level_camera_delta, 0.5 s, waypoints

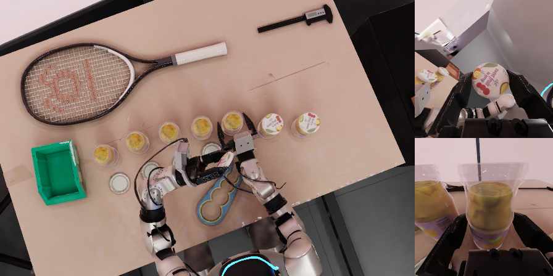R 74 1340 190, -34 16 93, 94 0 34, 76. L 43 1103 59, 86 -41 30, -13 -74 -66, 59. Camera 1392, 0 99 10, 100 0 0

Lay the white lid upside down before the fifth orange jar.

R523441419524494497501 L501499501499501499485
